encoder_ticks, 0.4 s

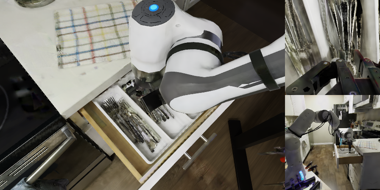R joints -6 44 -5 -92 1 138 49, 685 -136 -114, 2 -5 -100, 85 53 -1, 22. Camera 685 143 429, 2 -45 -89, -100 -5 0
1978,2554,1994,1000,2058,3622,2600,22

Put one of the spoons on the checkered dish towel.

1979,2571,1995,1005,2059,3645,2601,22
